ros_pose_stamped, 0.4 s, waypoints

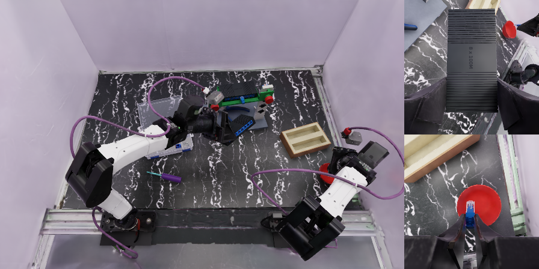R 175 -439 95, 61 -16 -78, -23 -97 1, 12. L 264 -55 192, 32 -83 -46, -61 -55 57, 65. Camera -186 13 939, 51 2 -86, 1 -100 -2
right_pose: {position: {x: 0.1745, y: -0.4395, z: 0.0946}, orientation: {x: 0.936, y: -0.107, z: 0.331, w: 0.046}}
right_gripper: {position: 0.0117}
left_pose: {position: {x: 0.2637, y: -0.0553, z: 0.1915}, orientation: {x: 0.826, y: -0.213, z: 0.305, w: 0.423}}
left_gripper: {position: 0.0653}

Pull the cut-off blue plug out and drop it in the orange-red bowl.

right_pose: {position: {x: 0.1711, y: -0.4512, z: 0.0761}, orientation: {x: 0.937, y: -0.124, z: 0.325, w: 0.046}}
right_gripper: {position: 0.0000}
left_pose: {position: {x: 0.2631, y: -0.0554, z: 0.1914}, orientation: {x: 0.826, y: -0.209, z: 0.306, w: 0.424}}
left_gripper: {position: 0.0497}
